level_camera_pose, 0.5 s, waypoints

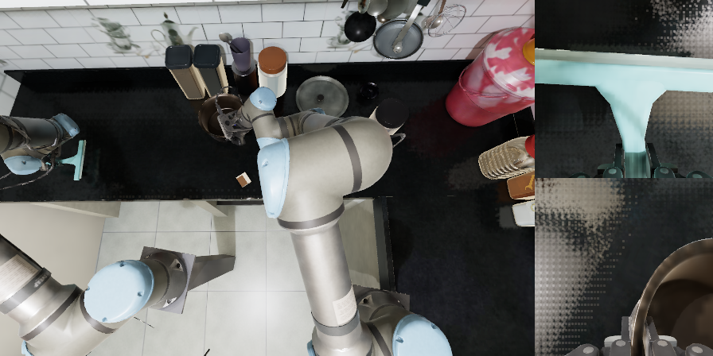R -188 922 440, -54 84 0, -39 -25 88, 12. L -896 958 353, -13 99 -3, 15 -1 -99, 20. Camera 1021, -3 96 28, 100 3 0
R453731360446584500461475588012 L276740338487599497515499401020

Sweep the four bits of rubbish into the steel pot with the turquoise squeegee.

R462729307456587479424476561000 L276739338486599497515499401000
